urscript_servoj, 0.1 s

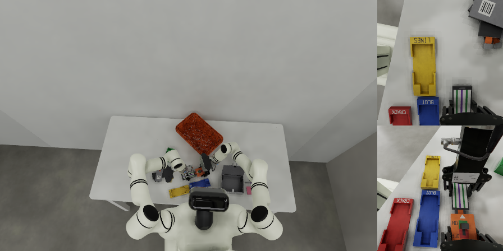R joints 65 106 -136 -39 95 63 -86, 342 -18 19, -12 41 -90, 96 28 0, 48. L joints -61 -94 156 76 -75 -50 -170, 315 71 28, 5 -18 -98, 96 27 0, 40. Camera -90 48 1405, 48 1 -87, 0 -100 -1
servoj([1.1260, 1.8578, -2.3685, -0.6742, 1.6554, 1.0921, -1.4987]) # right
rq_move(55) # right
servoj([-1.0627, -1.6397, 2.7284, 1.3185, -1.3091, -0.8746, -2.9622]) # left
rq_move(89) # left

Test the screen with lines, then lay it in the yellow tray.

servoj([1.1255, 1.8542, -2.3699, -0.6762, 1.6438, 1.0905, -1.4931]) # right
rq_move(106) # right
servoj([-1.0423, -1.5995, 2.7392, 1.3495, -1.3095, -0.8848, -2.9545]) # left
rq_move(136) # left
